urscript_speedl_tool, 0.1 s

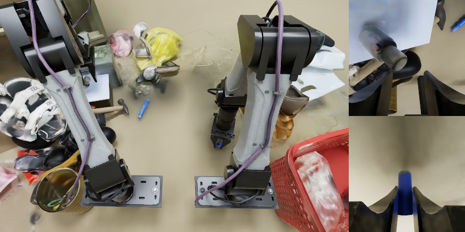R 157 700 273, 3 99 -11, 95 -6 -30, 17. L -316 544 465, 6 100 -4, 98 -5 21, 41. Camera 743, -1 87 49, 100 1 0

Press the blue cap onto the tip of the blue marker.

speedl(in_tool([0.005, -0.039, -0.007, -0.04, 0.30, 0.17]), a=5) # right
rq_move(255) # right
speedl(in_tool([0.004, 0.096, 0.034, -0.02, 0.02, 0.19]), a=5) # left
rq_move(132) # left
